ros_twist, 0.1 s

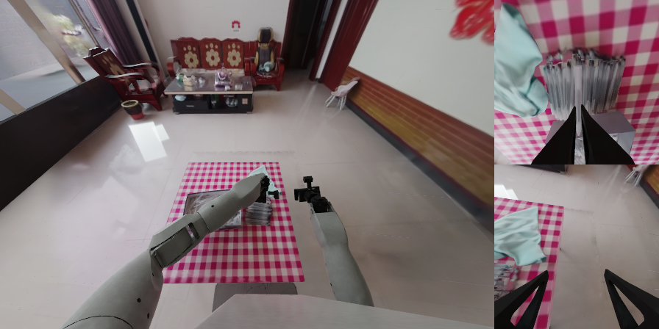R 587 -275 162, 77 -5 -64, 5 -99 13, 89. L 543 -18 101, 0 -3 -100, -100 8 0, 8. Base. Camera 155 58 880, 66 0 -75, 1 -100 0

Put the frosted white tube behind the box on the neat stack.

right_twist: {linear: {x: 0.000, y: 0.000, z: 0.000}, angular: {x: 0.00, y: 0.00, z: 0.00}}
right_gripper: {position: 0.089}
left_twist: {linear: {x: -0.004, y: -0.001, z: -0.015}, angular: {x: -0.01, y: -0.03, z: -0.02}}
left_gripper: {position: 0.001}
cmd_vel: {linear: {x: 0.000, y: 0.000}, angular: {z: 0.00}}
